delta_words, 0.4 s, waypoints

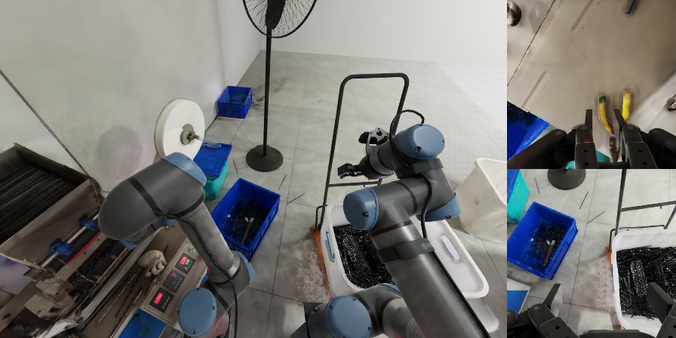R 346 534 479, 2 88 48, 100 1 -6, 88. L -444 985 570, -4 99 13, -97 0 -25, 23. Camera 1648, 0 72 70, 100 1 0

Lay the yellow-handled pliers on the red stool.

L left 2 down 38 away 4 tipaway 0 close 1
